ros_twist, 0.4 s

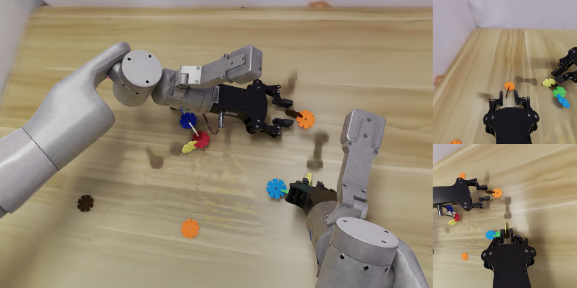R 300 -199 46, 52 18 -84, -15 -94 -30, 16. L 435 -148 28, 3 -81 -59, -100 -5 0, 29. Camera 142 -219 713, 32 25 -92, 8 -97 -23

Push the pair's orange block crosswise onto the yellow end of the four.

right_twist: {linear: {x: 0.016, y: 0.005, z: -0.028}, angular: {x: 0.00, y: 0.00, z: 0.00}}
right_gripper: {position: 0.015}
left_twist: {linear: {x: 0.000, y: -0.015, z: -0.012}, angular: {x: 0.00, y: 0.00, z: 0.00}}
left_gripper: {position: 0.024}
